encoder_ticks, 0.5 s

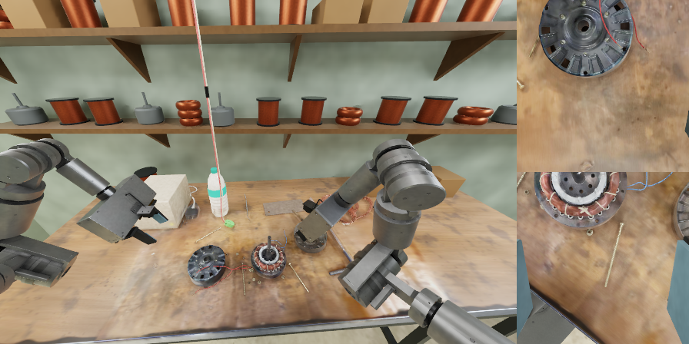R joints 166 -115 61 100 44 -143 -143, 385 -136 287, 28 26 -92, 67 -75 0, 51. L joints -147 -65 120 -118 -80 115 19, 398 302 273, 8 -43 -90, -100 0 -9, 62. Torso joints 229. Base. Head 0 30. Camera 67 1 658, 86 1 -51, 0 -100 -1
3933,736,2737,3184,2547,423,423,51,380,1313,3414,710,1133,3351,2269,62,229,0,0,2048,2048,2389

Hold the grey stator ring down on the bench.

3933,737,2737,3184,2547,423,423,51,380,1313,3414,710,1133,3351,2269,61,229,25,1,2047,2048,2389
